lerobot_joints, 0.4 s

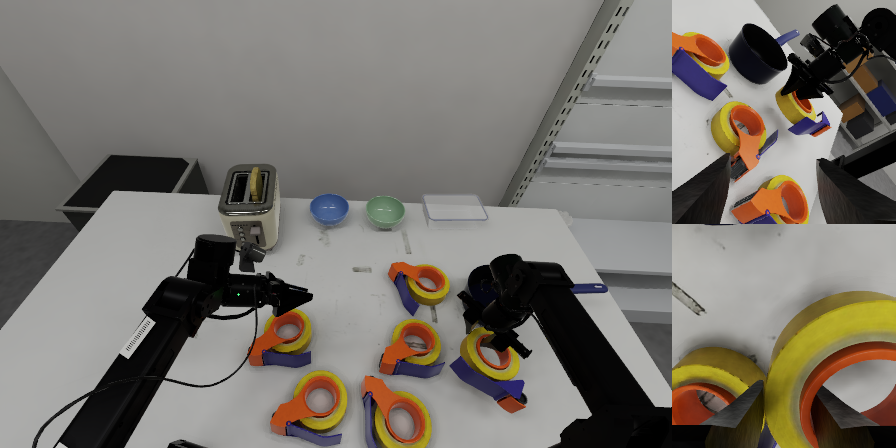R joints 2 93 83 -81 -8 50, 276 -278 97, 2 15 -99, -75 -66 -12, 27. L joints -12 69 72 -41 57 -8, 264 104 266, 22 -91 -35, -62 -41 67, 50. Camera -65 38 802, 70 2 -72, 4 -100 2
{"right_j1.pos": 1.8, "right_j2.pos": 92.6, "right_j3.pos": 83.0, "right_j4.pos": -80.9, "right_j5.pos": -8.4, "right_j6.pos": 50.4, "right_grip.pos": 31, "left_j1.pos": -11.8, "left_j2.pos": 69.2, "left_j3.pos": 72.1, "left_j4.pos": -41.5, "left_j5.pos": 57.2, "left_j6.pos": -7.8, "left_grip.pos": 57}

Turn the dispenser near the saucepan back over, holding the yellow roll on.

{"right_j1.pos": 3.3, "right_j2.pos": 92.0, "right_j3.pos": 86.1, "right_j4.pos": -82.6, "right_j5.pos": -23.2, "right_j6.pos": 50.6, "right_grip.pos": 0, "left_j1.pos": -11.8, "left_j2.pos": 69.2, "left_j3.pos": 72.1, "left_j4.pos": -41.5, "left_j5.pos": 57.2, "left_j6.pos": -7.8, "left_grip.pos": 56}
